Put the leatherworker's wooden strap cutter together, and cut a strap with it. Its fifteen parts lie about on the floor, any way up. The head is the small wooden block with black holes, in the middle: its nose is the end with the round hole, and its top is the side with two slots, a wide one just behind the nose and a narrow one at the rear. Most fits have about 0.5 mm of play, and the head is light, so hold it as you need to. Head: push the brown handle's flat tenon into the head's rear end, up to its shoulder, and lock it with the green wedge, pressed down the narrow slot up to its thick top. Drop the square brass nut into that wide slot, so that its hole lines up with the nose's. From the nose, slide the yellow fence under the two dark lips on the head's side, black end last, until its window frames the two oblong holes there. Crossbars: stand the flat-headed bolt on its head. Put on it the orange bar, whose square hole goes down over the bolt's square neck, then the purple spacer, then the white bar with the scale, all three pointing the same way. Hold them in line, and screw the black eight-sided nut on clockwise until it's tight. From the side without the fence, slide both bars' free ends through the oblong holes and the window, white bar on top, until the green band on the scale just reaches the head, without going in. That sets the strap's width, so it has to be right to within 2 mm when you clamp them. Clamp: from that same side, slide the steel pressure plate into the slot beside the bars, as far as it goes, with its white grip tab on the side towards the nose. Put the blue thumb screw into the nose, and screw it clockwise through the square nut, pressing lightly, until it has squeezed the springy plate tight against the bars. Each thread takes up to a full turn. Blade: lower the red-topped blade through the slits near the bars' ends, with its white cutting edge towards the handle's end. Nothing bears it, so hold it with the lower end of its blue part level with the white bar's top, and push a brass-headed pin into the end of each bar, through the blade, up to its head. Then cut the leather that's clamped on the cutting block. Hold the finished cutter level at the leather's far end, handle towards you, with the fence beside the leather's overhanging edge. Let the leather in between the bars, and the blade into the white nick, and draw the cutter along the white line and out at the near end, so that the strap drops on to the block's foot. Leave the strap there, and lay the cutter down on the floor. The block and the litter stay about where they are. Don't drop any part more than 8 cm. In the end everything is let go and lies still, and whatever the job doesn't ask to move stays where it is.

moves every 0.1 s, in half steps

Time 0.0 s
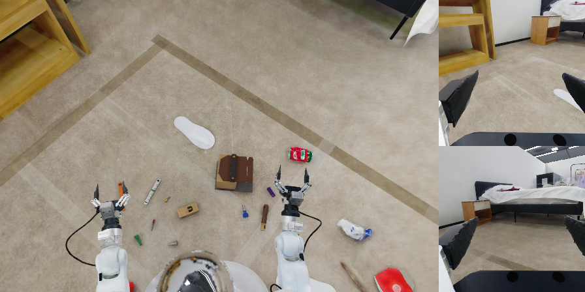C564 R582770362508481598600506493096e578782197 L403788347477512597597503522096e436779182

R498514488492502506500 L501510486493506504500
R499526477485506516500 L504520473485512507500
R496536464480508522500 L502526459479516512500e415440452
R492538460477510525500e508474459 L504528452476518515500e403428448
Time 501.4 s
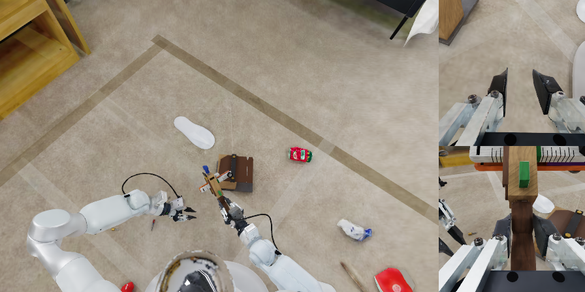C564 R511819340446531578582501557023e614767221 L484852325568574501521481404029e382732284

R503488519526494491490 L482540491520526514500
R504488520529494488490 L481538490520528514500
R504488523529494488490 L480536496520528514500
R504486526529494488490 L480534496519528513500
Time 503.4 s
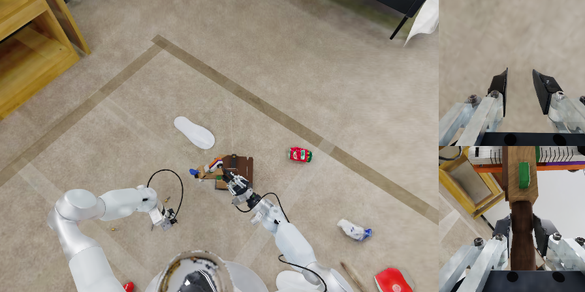C564 R512796364427473562553420528024e604776245 L457877322531595491418522448029e397727300

R501506502 L458502509508534509500
R501506502 L458500509508534509500
R505502503 L455500512506534510500
R505502503e513486518 L455500512505534512500
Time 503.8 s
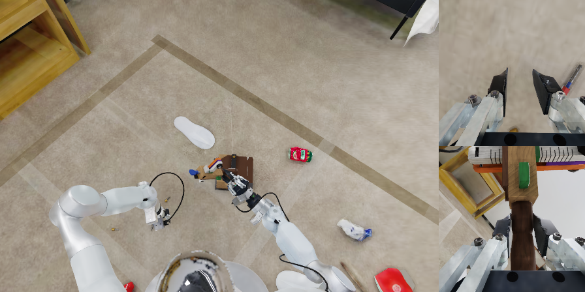C564 R512797363426474562552419528024e606774247 L448878323521597489406517472029e400725303

R504502502e515482521 L450500516505534512500
L450498516503532510500
L468498512501518507500
L475498511502516506500
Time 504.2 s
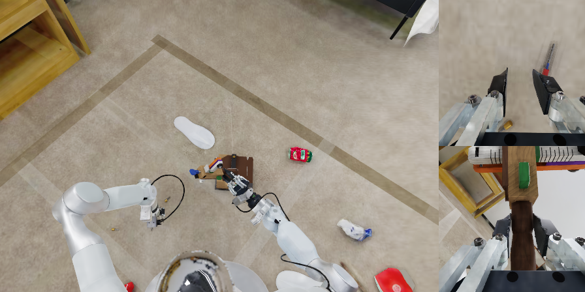C564 R512797364426474562552419528024e608772249 L439878326511599488401510494029e403722305

Re512484521 L472498511502520506500
Re514482525 L472498511501518507500e521484516
L478498511502514506500e526484518
L487498509503508503500
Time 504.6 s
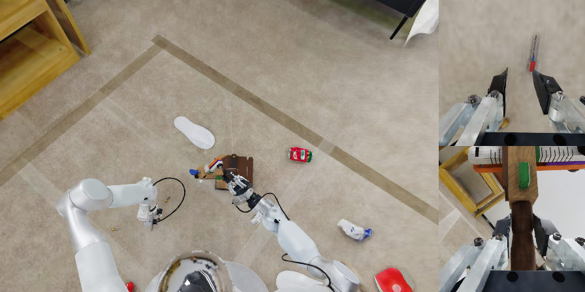C564 R512797364426474562552419528024e609770252 L435878327505599488400506506029e406720307

L487498503500506503500
L490498503500508503500
Re511484522 L488498508503508503500
Re509482523 L487498509503508503500
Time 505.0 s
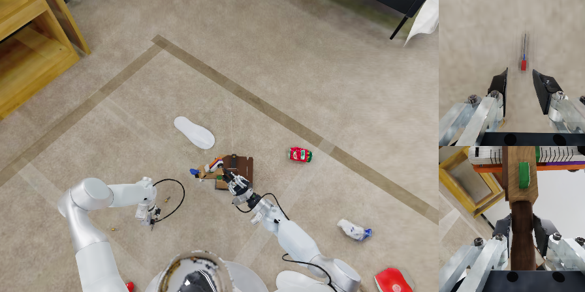C564 R512797364427473563553420528024e610769253 L432878328502599488401503511029e407720308

L487498506500508503500e524488513
L493498504498506501500e527486516
L494498508
L497498505
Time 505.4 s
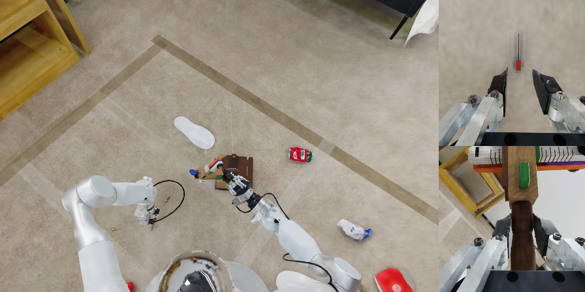C564 R512797363426474563552420528024e611768254 L430878328500599487401502515029e411718310

L501498504
L503498503
L503498503
hold
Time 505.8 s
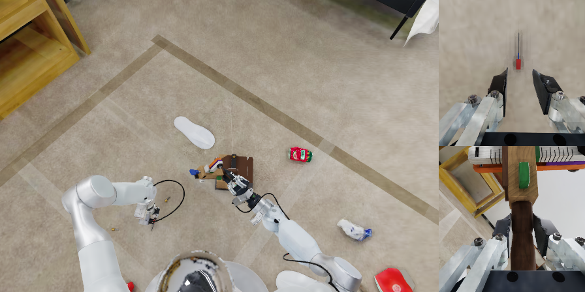C564 R512797364427474563552420528024e611768254 L430878329500599488401502515029e411719310

hold
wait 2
L501524502501498502500
L500548503503496500500
L499552498
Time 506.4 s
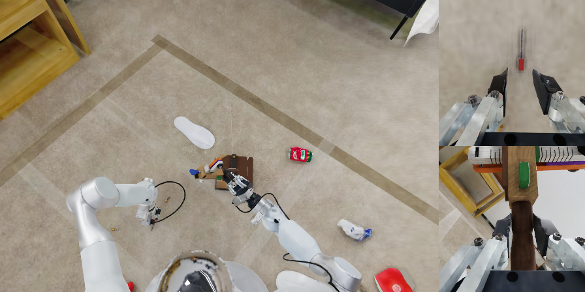C564 R512797364427474563552420528024e611768254 L431883329501599489401502513029e412723310

L494542500
L498528504e524522506
L498520501e521514506
L493510501500500503471
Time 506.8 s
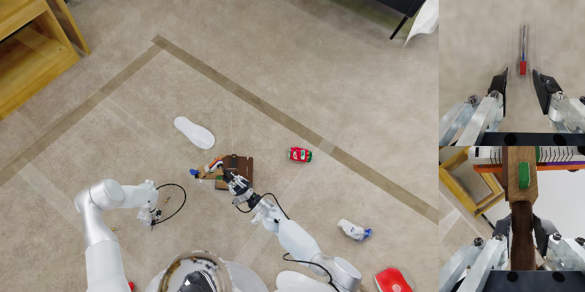C564 R512797364427474563552420528024e611768254 L431888329501599489401502513029e416727311

L493504498498500501471
L497502500500500500480
L497502500500500500495
L497502497500500500495
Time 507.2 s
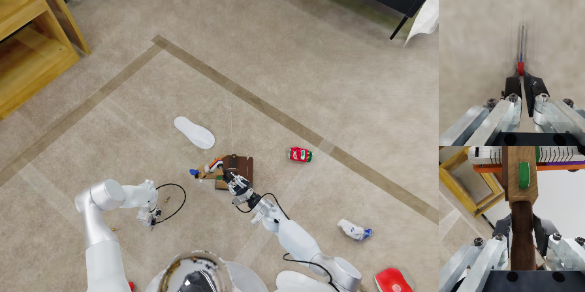C564 R512797364427474563552420528024e611768254 L431888329501599489401502513006e416727311

L497502497498500501495
L497474497
L500446500
L514426504507512499495
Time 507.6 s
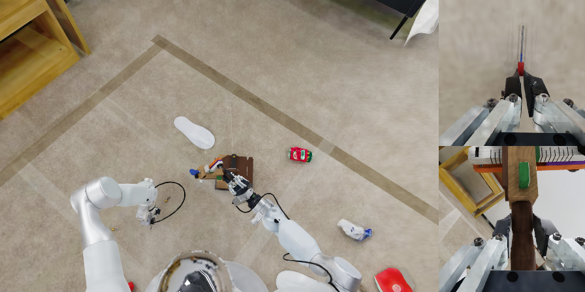C564 R512797364427474563552420528024e611768254 L430882330500600490401501515006e414721311

L526422499513522500495
L538436489513530500495
L538450489516534500495e516442510
L541458489516534500495e521450509
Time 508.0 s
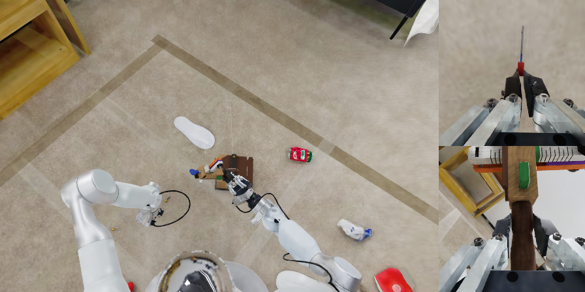C564 R512797364427474563552420528024e611768254 L437869331499600503406498535006e414707312

L539458490514534501495
L539458493515534503495
L539456493517534501495
L540458492516534500495
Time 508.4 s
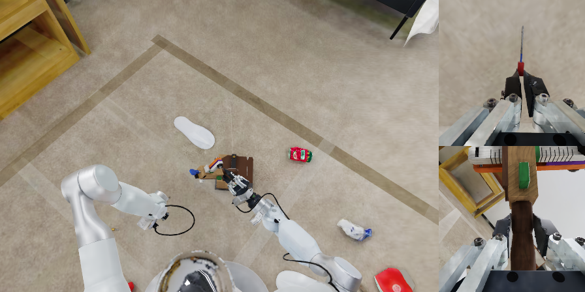C564 R512797364427474563552420528024e611768254 L446860331500599516418490556006e418699313

L538458492516534500495
L539458493517534501495e503474497
L536458493515534503495e499478496
L540458492516532500495
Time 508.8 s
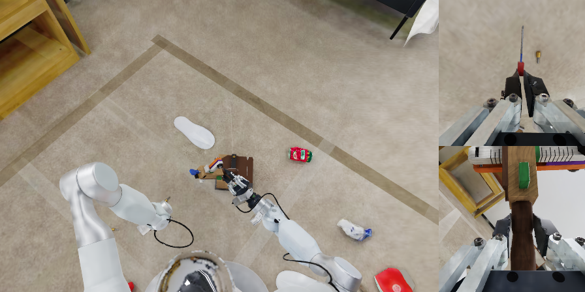C564 R512797364427474563552420528024e611768254 L454852331504596528435481573006e420694313

L540456498518534500495
L539458493517534501495
L536458493515534503495e499482496
L536458496517534501495e489486493
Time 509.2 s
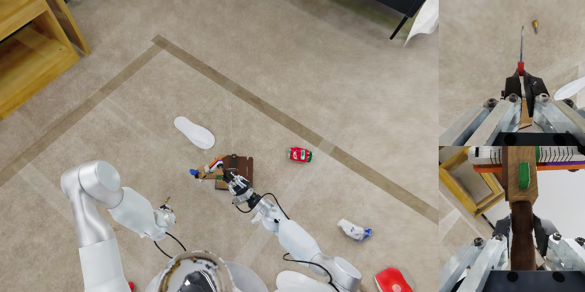C564 R512797364427474563552420528024e611768254 L462843331511591539455470584006e422690313

L537458495516532500495
L537458495516532500495
L537458497517534501495e496486495
L534458497518534503495e489490493
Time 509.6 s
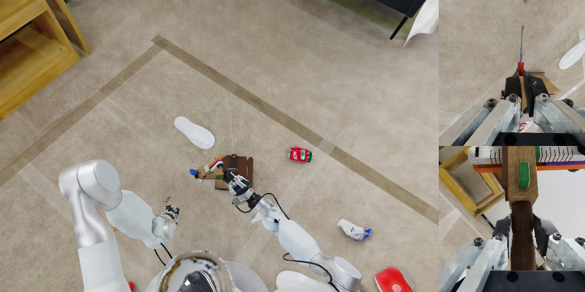C564 R512797364427474563552420528024e611768254 L470834330522586547477458588006e423686312

L534458497517532501495
L534458497517532501495
L533458498517532501495e495484494
L534460497517534501495e485486492
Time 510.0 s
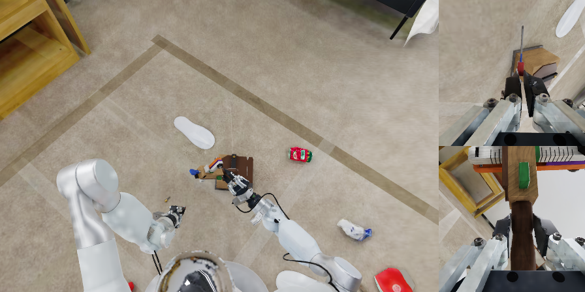C564 R512797364427474563552420528024e611768254 L479825330534580550499447585006e423683312

L533458501517532501495
L533458501517532501495
L534458500520532502495e495480491
L533458498518532503495e485484489
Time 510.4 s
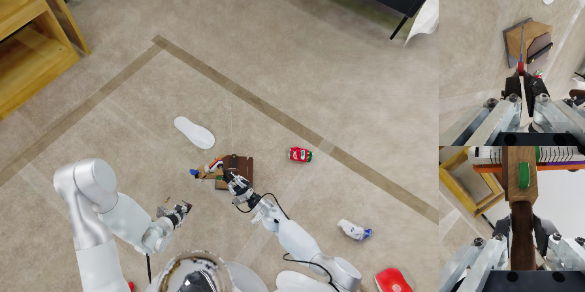C564 R512797364427474563552420528024e611768254 L486817329545573551519436574006e423679310

L534458500517532501495
L534456503518532500495
L533460501518532503495e498474488
L533460501518534503495e490474485
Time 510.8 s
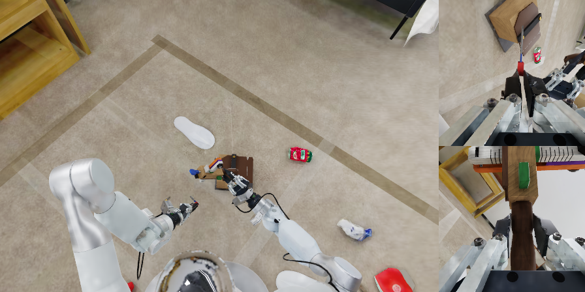C564 R512797364427474563552420528024e611768254 L494808328557567547537427558006e424674308

L534456506518532500495
L531458505518532500495
L534458506520532502495
L527460514518530503495e515466487
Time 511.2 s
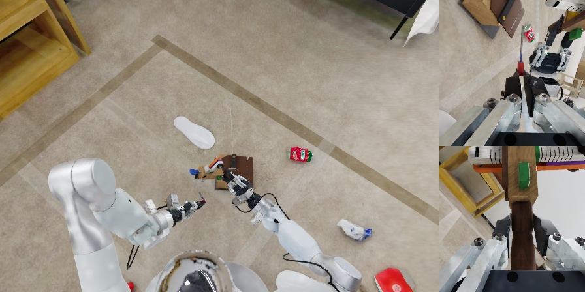C564 R512797364427474563552420528024e611768254 L501800327568561540549421538006e427668306

L526462518517530501495e514468486
L508476528511516501495
L498492528506504500495
L495498522
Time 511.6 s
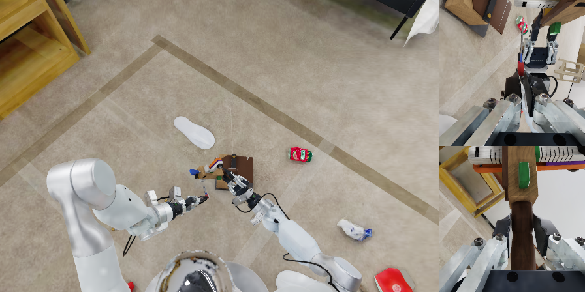C564 R512797364427474563552420528024e611768254 L503796331572559537552419528006e429664305

L496500517
L496500517501502502495
L496500517
L496498520
